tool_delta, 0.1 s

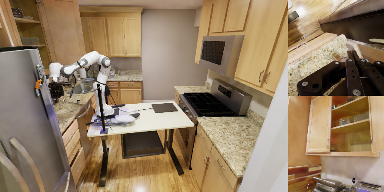R -802 533 1159, 1 94 -34, -42 -30 -86, 5. Camera 893, 0 38 92, 100 0 0

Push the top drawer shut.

R496466542511492471498
